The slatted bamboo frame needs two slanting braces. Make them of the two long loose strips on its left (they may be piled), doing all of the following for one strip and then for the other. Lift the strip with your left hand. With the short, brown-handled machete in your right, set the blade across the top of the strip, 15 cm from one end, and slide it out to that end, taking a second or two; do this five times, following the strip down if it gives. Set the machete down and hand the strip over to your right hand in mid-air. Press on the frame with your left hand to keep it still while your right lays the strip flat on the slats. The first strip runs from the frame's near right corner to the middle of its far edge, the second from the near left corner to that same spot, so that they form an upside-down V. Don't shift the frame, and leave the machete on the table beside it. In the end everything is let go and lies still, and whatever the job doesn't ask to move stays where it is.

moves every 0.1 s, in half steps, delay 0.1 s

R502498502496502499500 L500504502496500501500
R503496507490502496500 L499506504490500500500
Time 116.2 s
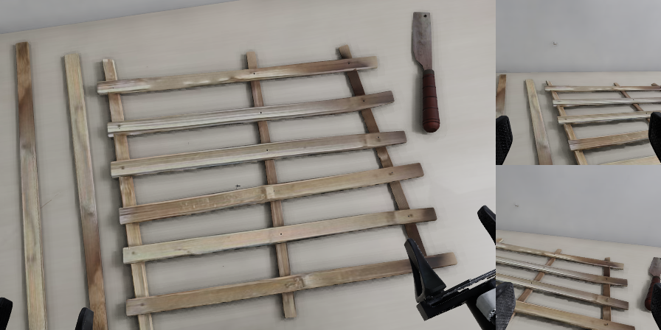C570 R561663290462513592592500538100 L438662265516512598598485486100

R507492515477506492500 L499514508475498502500
R512484524468512488500 L496518511463496504500
R517478543456516484491 L495524515450496506493
R519478556447518481491 L495530519440494506493
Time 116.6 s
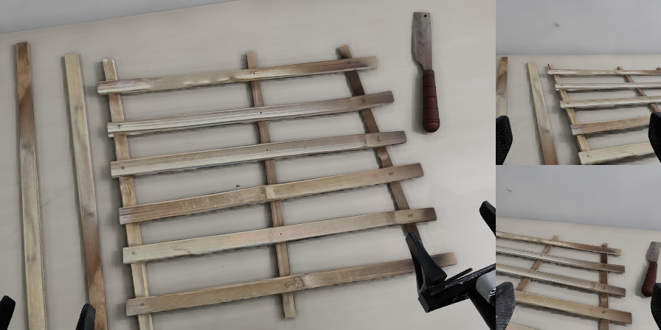C570 R562662292466527590594502535098 L438665267514527595598485489098

R519482576442520482490 L494534523436492505492
R519488589440522484494 L492534525434492505495
R518504607440522486491 L491536531434492505492
R520514621439524487493 L492536537434492505494
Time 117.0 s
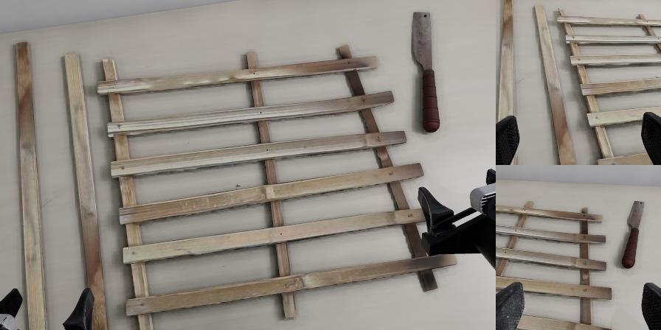C570 R564659304480558579597502524085 L437670270509559580599486499088

R528534631445524489491 L494542546434492505492
R533548636449522491494 L495548552435490503494
R536566630455520492493 L493562566435488503491
R539576626458518495495 L489574575435488503493
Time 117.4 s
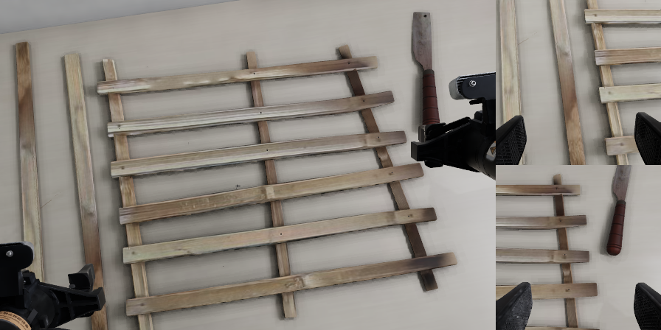C570 R568666326493582557599501510074 L436677278505585552599490508078

R541586617464518496493 L486592583438488504491
R544594611468518497495 L485606585442488504494
R544600597472516499494 L486590567457490503495
R546604589474516500500 L490572547469492503500
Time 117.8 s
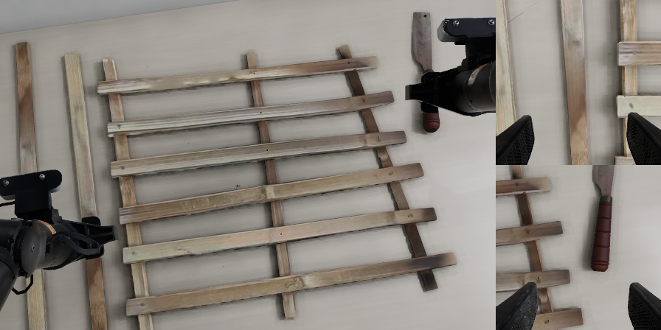C570 R574680345499592539600500501066 L435693292501598520598496517067

R541592570480514499500 L492538523484496501500
R535582557484512499500 L494516509492498501500
R526556537490508500500 L496504501
R522538526492506499500
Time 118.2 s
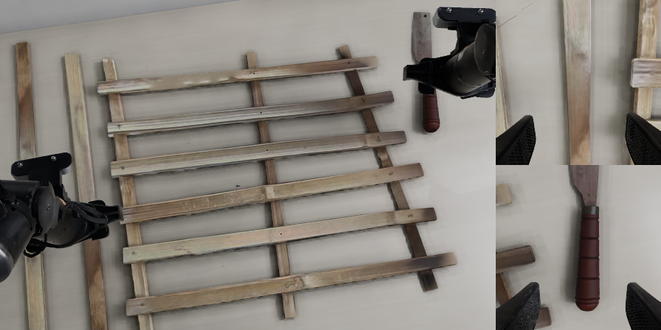C570 R579696356502596528600500493063 L434700297500599511598498520066

R516518515
R509506508
R508502503
R510500502
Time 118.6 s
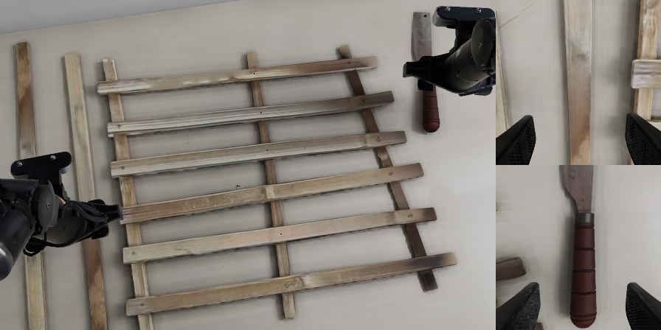C570 R580700358502597526600500492063 L434700297500599510598498520066

R508500501
R508500501
R508502501
R506502501
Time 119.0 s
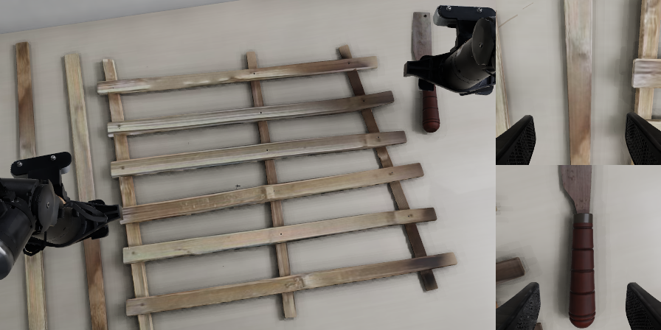C570 R581699358503597526600500492063 L433700297500599510598498520066

R504502501
hold
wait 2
R499510506 L500512502500500500495
R500520514 L499522506500500500495
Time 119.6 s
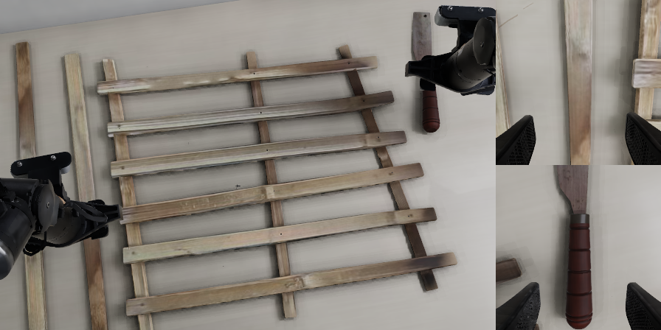C570 R581700359503597525600499491063 L433700297500600510598498520065

R499542528500500500492 L498550510500500500486
R499560540502500500492 L497570516502500500488
R499564538504500501495 L498578514502500500491
R500562533 L498574510
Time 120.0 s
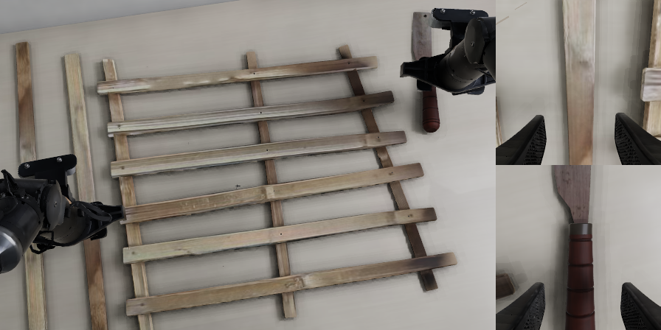C570 R581707362503597523600499491056 L433708298500600509598498520049

R501548520 L499558504
R501536516 L500544502
R500522510 L500528500
R501514506 L500518498
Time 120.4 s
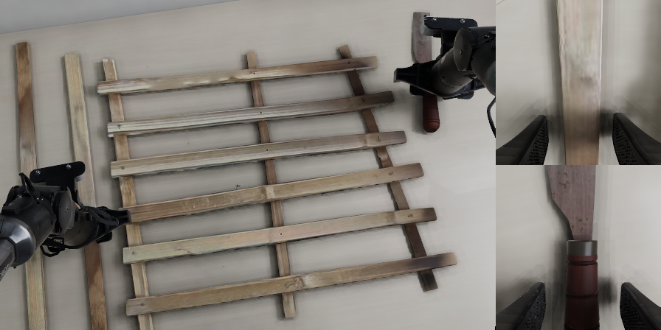C570 R581716365503597524600499491055 L433717299500600509598499520047

R499508504 L500512498
R500506502 L500512498
R500506500 L501510496
R500504500 L501510496
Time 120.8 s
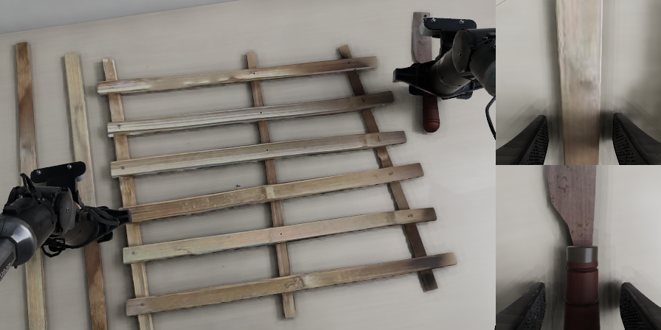C570 R582717365503597525600499491055 L433717299500600509598498520047

L501512496
L501512496
L501512496
L501512496
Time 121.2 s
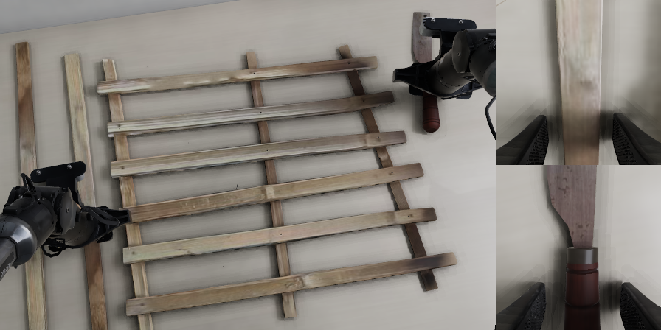C570 R581717365503597525600499491055 L433717299500600509598498520047

L501510496
L501510496
L501512496
R500500500500500500460 L501504496
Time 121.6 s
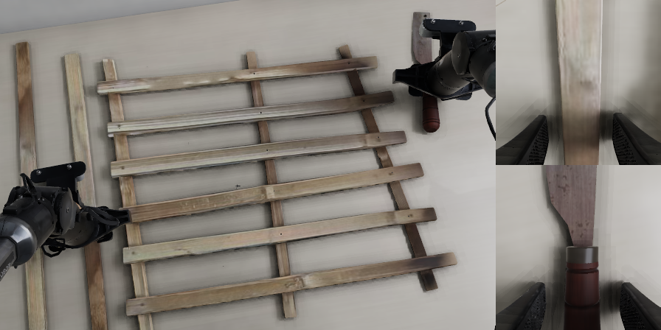C570 R581717365503597525600499491055 L433717299500600509598498520047

R500500500500500500460 L501496496
R500500500500500500460 L501496496
R500500500500500500477 L501496494
R500474500500500500478 L501496496500500500460
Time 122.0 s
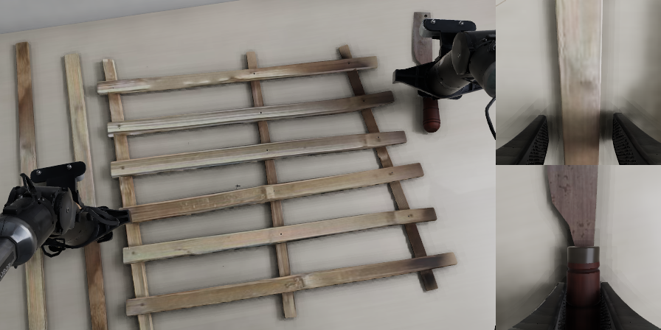C570 R582717365503597525600499491023 L433717299500600509598498520047

R500450500500500500478 L501498496500500500460
R491408492500496500490 L501498496502500500469
R484368489502492500490 L501496496502500500476
R462344473504482501490 L501474496500500500476
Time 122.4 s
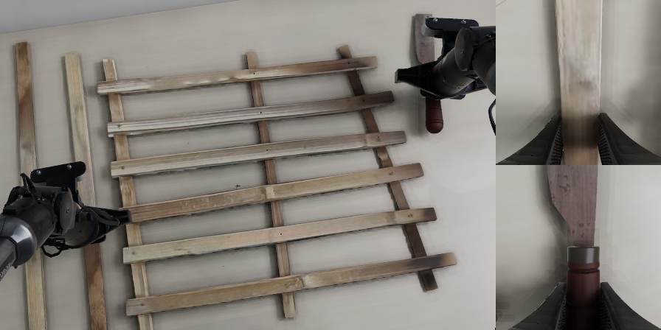C570 R582712363503597522600499491023 L433717299500600509598499519025

R440338457506472501490 L500452498500500500476
R421350440504464501490 L506422499502504498490
R411366428502460502490 L514402500504508499490
R405392415499458504490 L546414494509528497490
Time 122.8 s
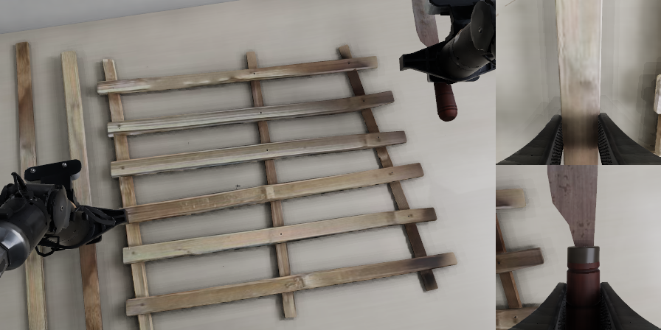C570 R575689357501597525600498505023 L433710298499600509598499519025

R402410408499454504490 L574436484511546498490
R394438398499450504490 L597456476511560496490
R388456393502446502490 L607466470509566495490
R382476386502444502490 L607468468509566495490
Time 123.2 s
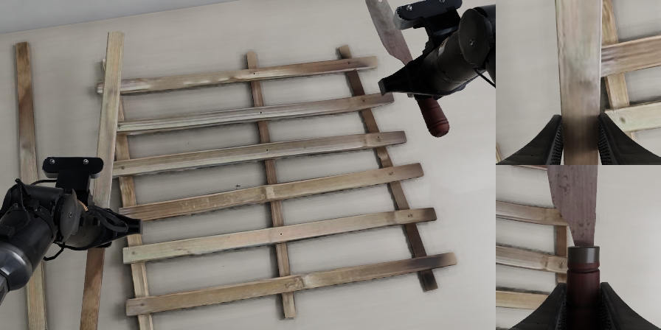C570 R560676343495597524596498529023 L443699296502599513600498494025

R378488384501442504490 L607466468511566496490
R378492386503442505490 L605466467511566496490
R381494390505444505490 L605466465511566496490
R396498409505452505490 L595470470509560495490
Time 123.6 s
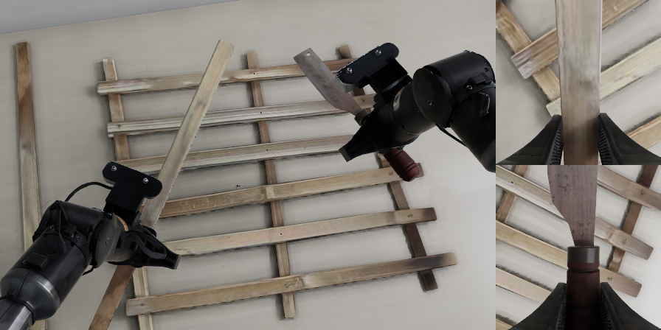C570 R544676326489597520584499554023 L458695291508598516593498462025

R412504424503460507490 L584472474507552495490
R438512449503472507490 L555478485505532495490
R457520468503482507490 L533482496505516495490
R474520485505490507490 L518488503505506495490
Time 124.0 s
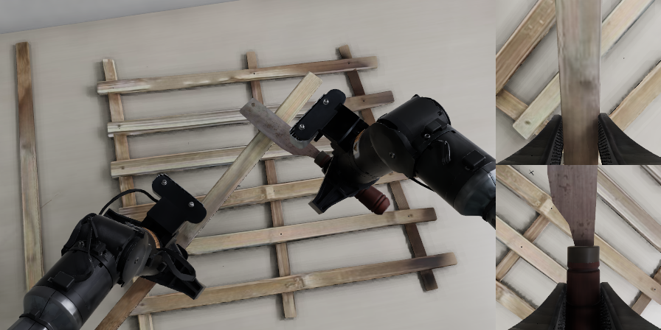C570 R530680312484597516568499573023 L470692286514598515577499436025

R481520495505494507490 L513488504
R484512497503496505490 L513490504
R484506497501496504490 L513490504
R486502498 L511490504
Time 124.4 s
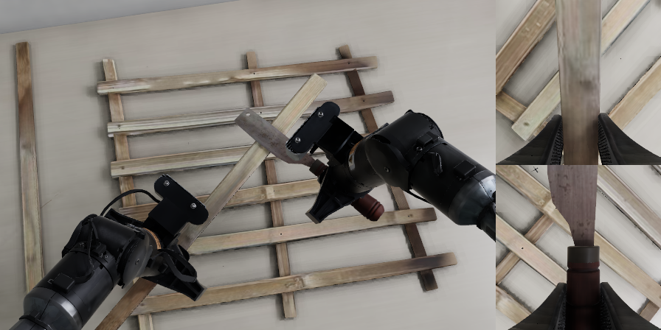C570 R529683311483597518566498575023 L471692286515598515576499435025

R489500496 L507492505
R489500496 L505494505
R489500494 L505494507
R491500494 L503494507
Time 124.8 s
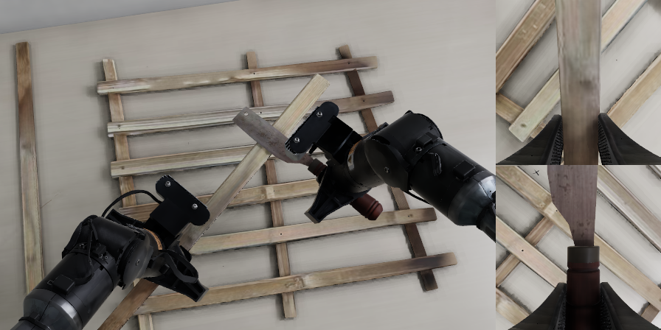C570 R529683311482597518566498575023 L472691286516598515576498435025

R491500494 L503496507
R491500494 L503496505
R492500497 L501498504
R496500499
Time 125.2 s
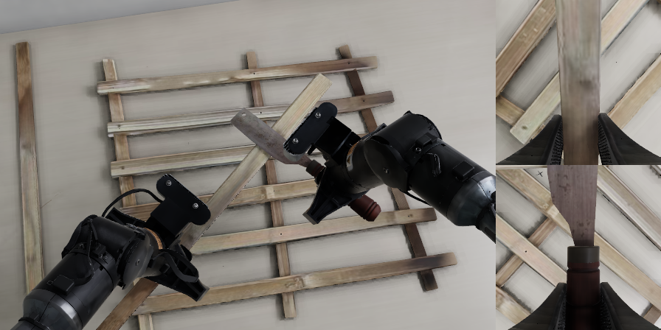C570 R528683311481597517566499575023 L472691286516597516575498434025

hold
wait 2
R505500507
R510502514
R525502529
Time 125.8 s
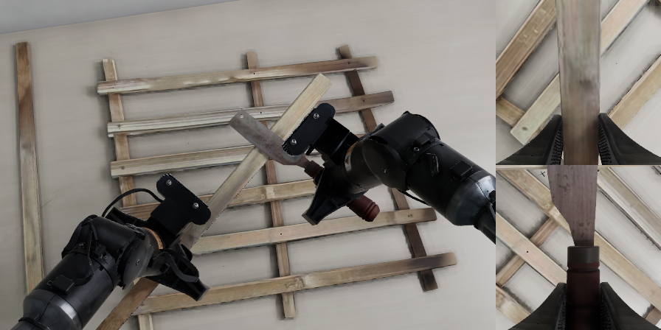C570 R528684311481597517565499576023 L472691286516597516575498434025

R539500545
R555498560
R562496565
R562494563 L499502496
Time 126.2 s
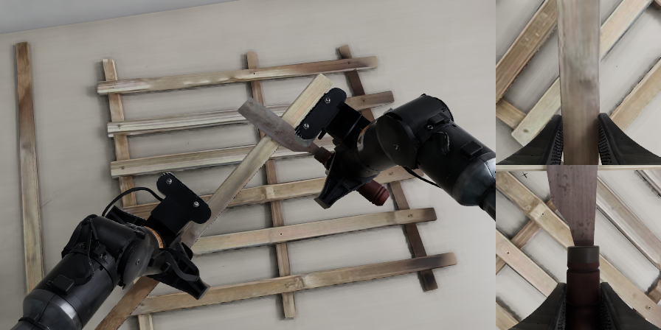C570 R533684318480597517564500577023 L472690287517597517575499434025

R560492561 L499502496
R559490561 L499502496
R557490560 L499502496
R557490560 L499502496
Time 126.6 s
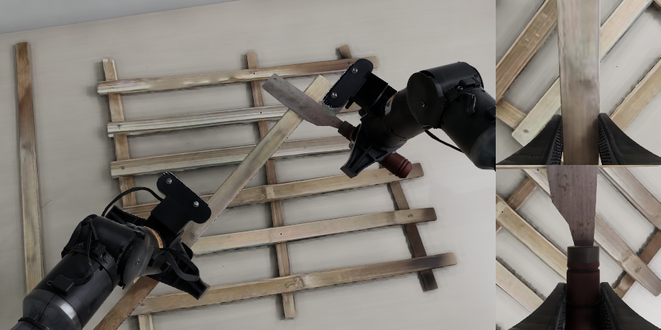C570 R542684328481597516564500577023 L472690287517597517575499434025

R557490560 L499502496
R557490560 L498502498
R557490559 L498502498
R545478544 L498502498
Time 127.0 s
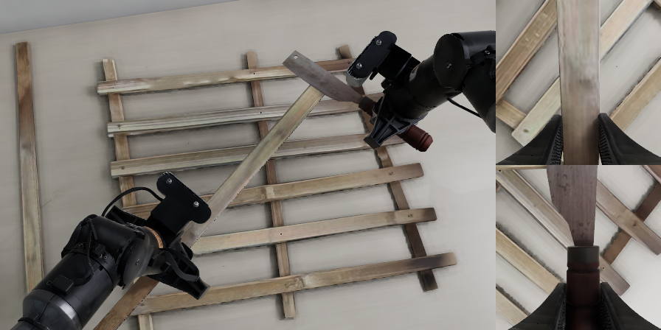C570 R550684338480597516564500577023 L472690287517597517575499434025

R531466530
R493464485
R459470446
R429484409
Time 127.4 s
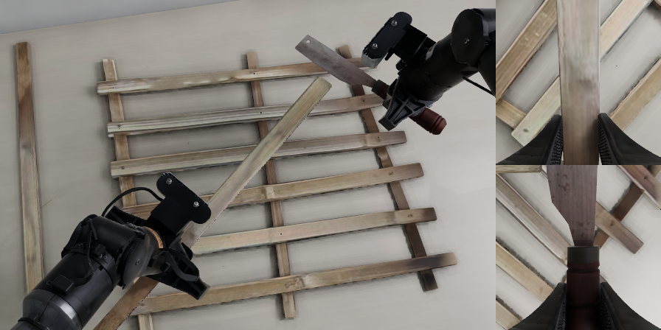C570 R553681341480597515564501577023 L472690287517597517575499434025

R409492391
R406500388506506501490
R407504391508506501490
R423510407508506501490
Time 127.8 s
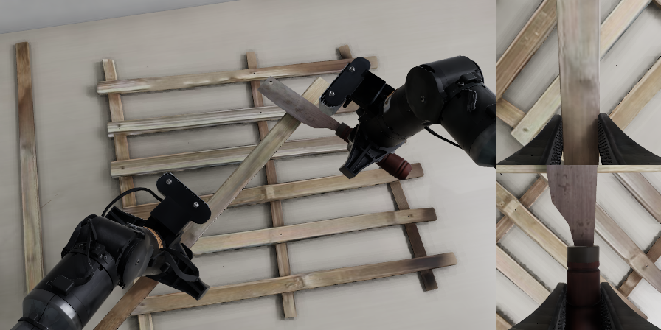C570 R537682322480597513563503577023 L472690287517597517575499434025

R436516424508506501490
R463514457508506501490
R483512483508506501490
R506504511508504501490
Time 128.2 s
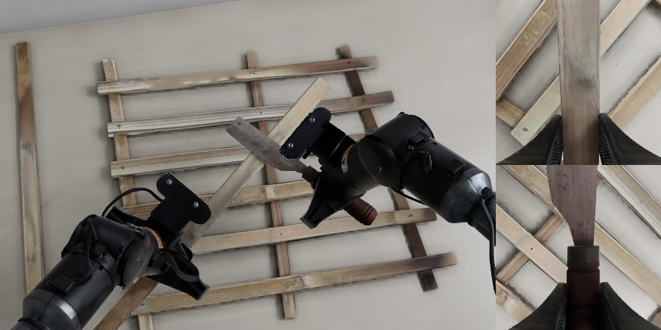C570 R527686309481597514564502577023 L472690287517597517575498434025

R520502524506504501490
R536500539
R548500553
R554500564
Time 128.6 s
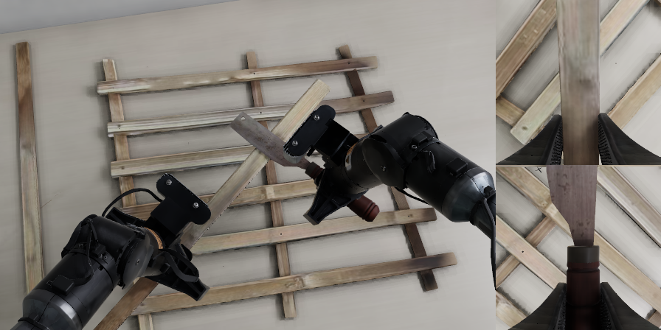C570 R529687312481597516565500576023 L472690286516597516575498434025

R557498569
R557496567
R558494565
R556494562
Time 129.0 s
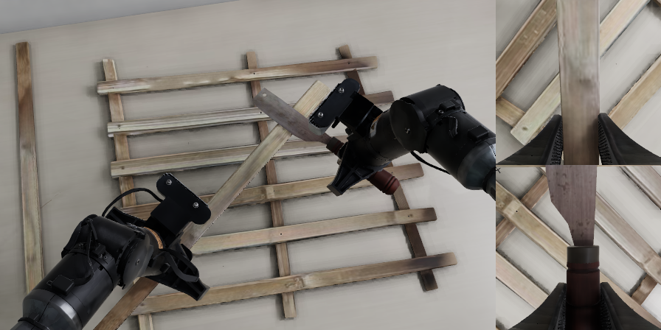C570 R538688323481597517565499576023 L472690286516597516575498434025

R556494562
R559494561
R559494561
R557494560
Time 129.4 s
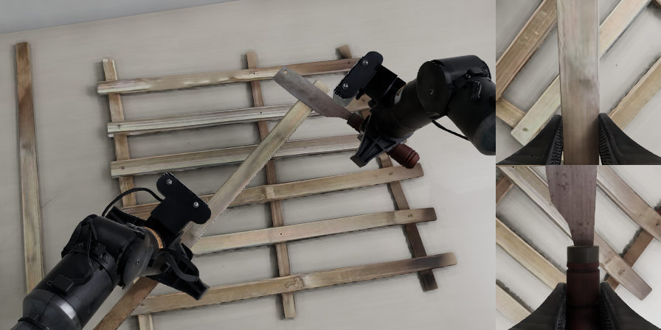C570 R546688333481597517565500576023 L472690287517597517575498434026

R555494558
R543480544
R531468530
R493464485
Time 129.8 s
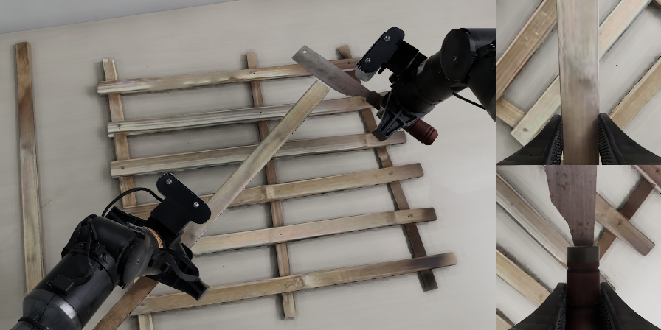C570 R554688342481597517565500576023 L472690287517597517575498434026

R459466446
R428478410
R411486391
R408494389
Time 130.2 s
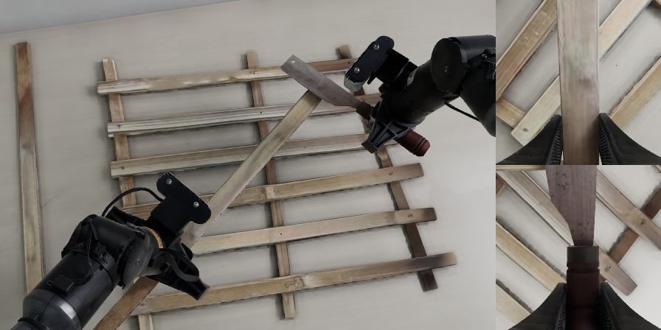C570 R546685333480597514564502577023 L472690287517597517575498434026

R407498391506504501490
R423504407506504501490
R434510424508506501490
R461510457508506501490
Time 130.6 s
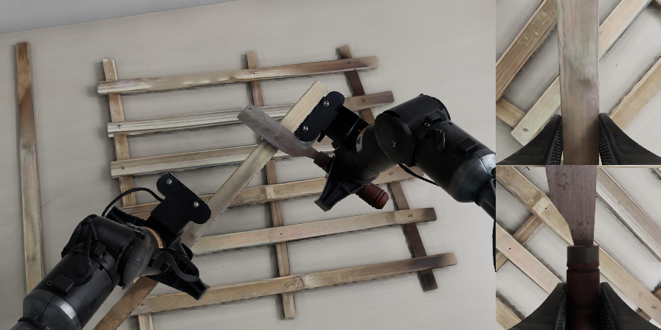C570 R530687314481597513563502578023 L472690287517597517575498434026

R483510483508506501490
R507506509506504501490
R521506522
R536504537
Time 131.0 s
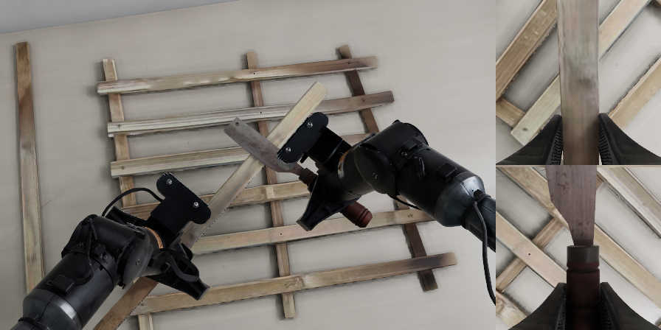C570 R526689310480597515565501576023 L472690287516597517575498434026

R548506551
R556506562
R557502569
R557500569
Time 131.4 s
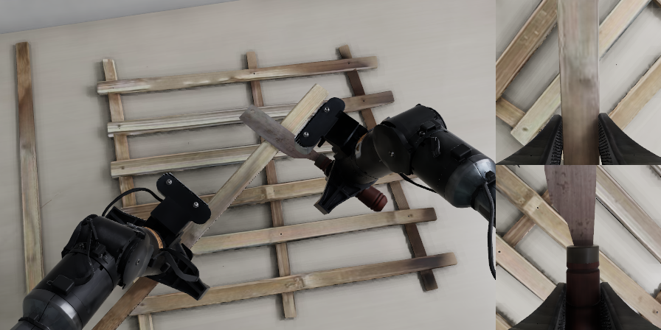C570 R534690317481597516564500577023 L472690287516597517575498434026

R557500567
R556498562
R557498560
R557498560
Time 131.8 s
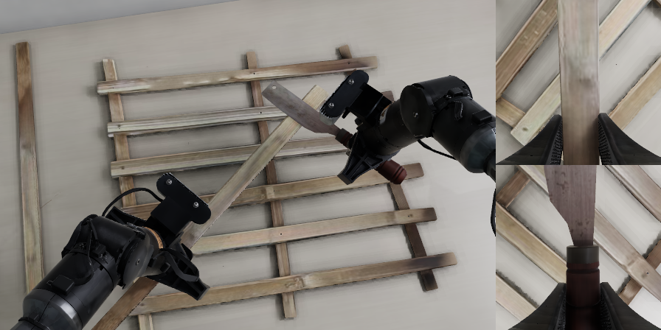C570 R542692328481597516564500576023 L472690287516597516575498434026

R557498560
R557498560
R555496558
R543482544
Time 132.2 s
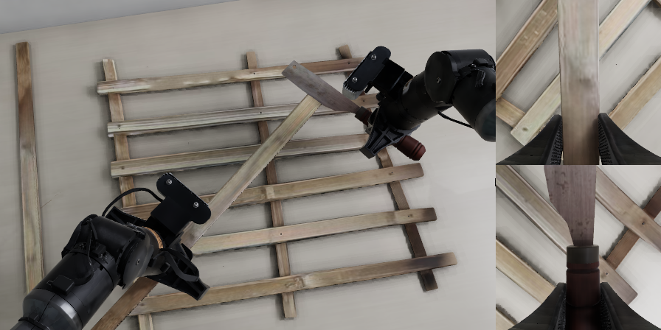C570 R551693338481597516564500577023 L472690287516597517575498434026

R531470530
R492464486
R458464448
R428472410
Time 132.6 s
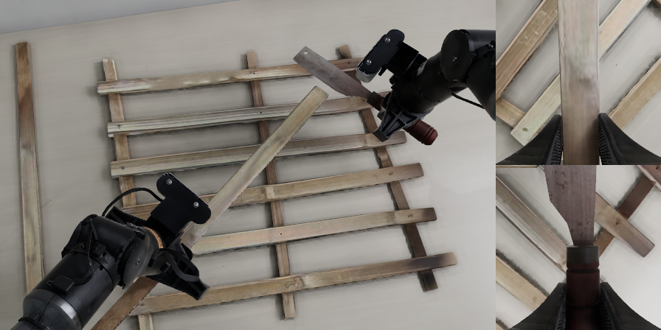C570 R553691341480597516564500577023 L472690287516597517575498434026

R412478389
R406486386504504501490
R408490389506506501490
R421496407508506501490
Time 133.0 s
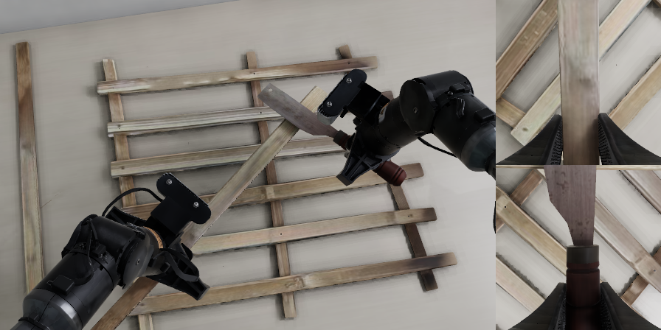C570 R538689322480597513563502577023 L472690287516597517575498434026

R434504424508506501490
R461508457508506501490
R483508483506506501490
R498504502506504503490
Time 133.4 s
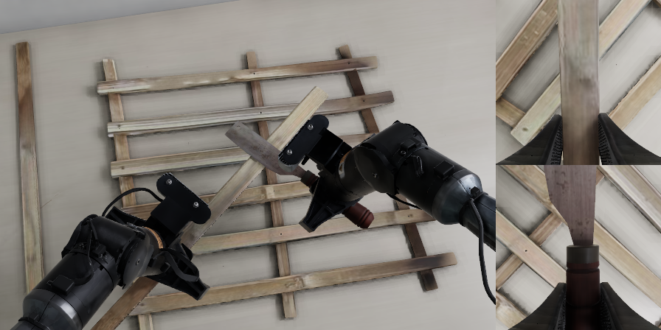C570 R527691309481597514564501577023 L472690287516597517575498434026

R505504507
R507502505
R508502503
R508500503
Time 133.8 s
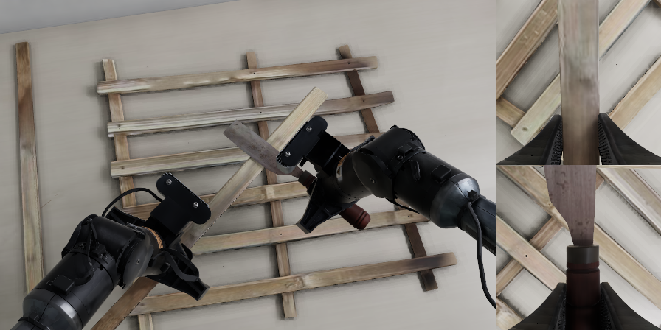C570 R526692310480597516565501576023 L472690287516597516575498434026

R510500504
R510500504
R508500503
R508500501
R508498501
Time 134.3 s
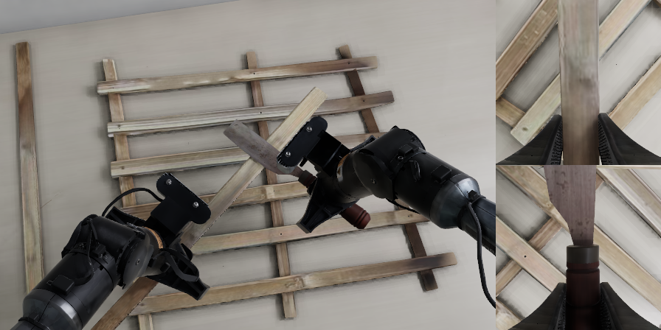C570 R526692310480597516564500577023 L472690287516597516576498435026

R506498501
R504498501
hold
hold
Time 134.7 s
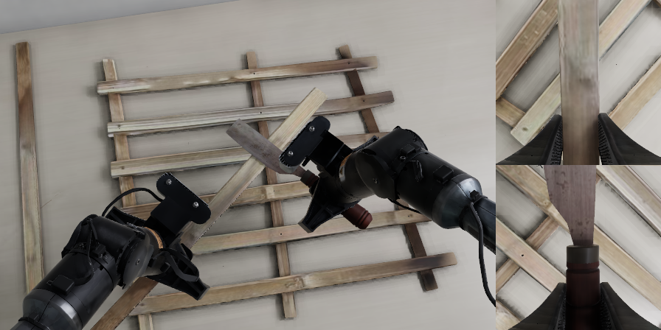C570 R527692310480597516565500576023 L472690287516597517576498435026

R507498507
R513500517
R527504533
R533506544
R539508555
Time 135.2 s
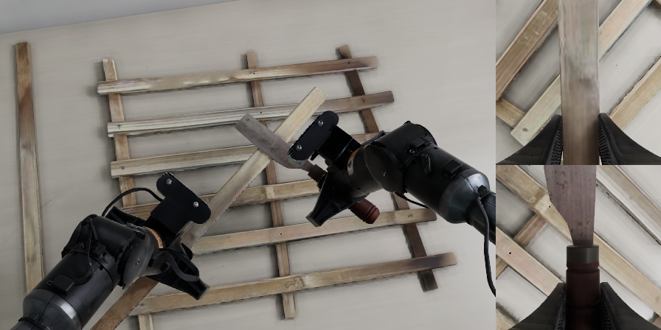C570 R531692313481597517566499575023 L472690287517597517576498435026

R542510562
R544510562
R544510562500498500490
R542510560
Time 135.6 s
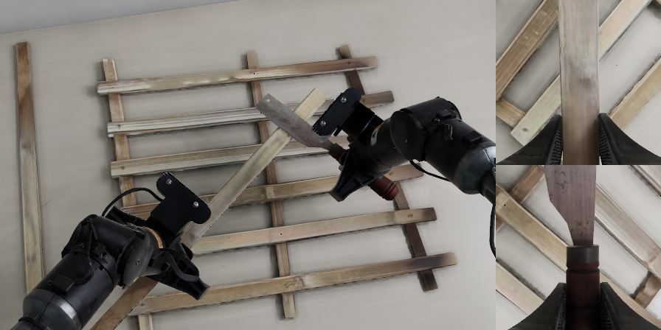C570 R539694323481597518566499575023 L472690287517597517576498435026

R542510562
R542510562
R542510562
R540510560
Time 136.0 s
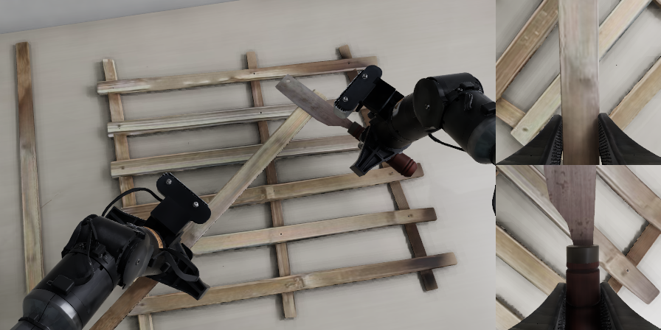C570 R548695332482597518565498576023 L472690287517597517576498435026

R541510558
R529498546
R519484534
R481474493
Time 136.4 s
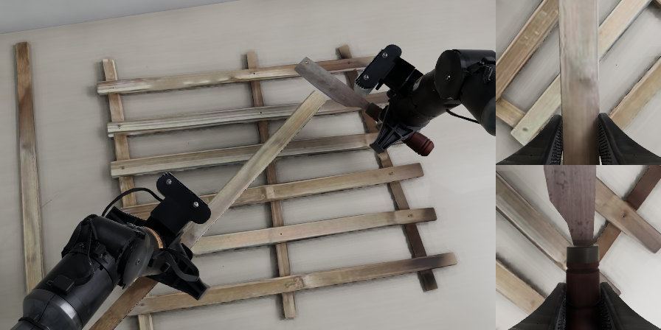C570 R555696341482597518566498576023 L472690287516597517576498435026

R451470457
R420474421
R400478397
R395486389
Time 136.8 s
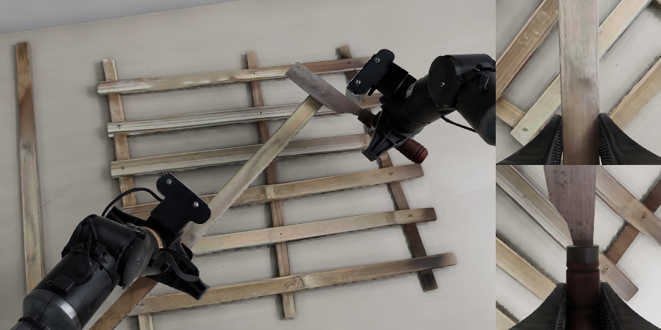C570 R549693333481597516565500576023 L472690287516597517576498435026

R395488391
R407496407
R418502421
R443508452
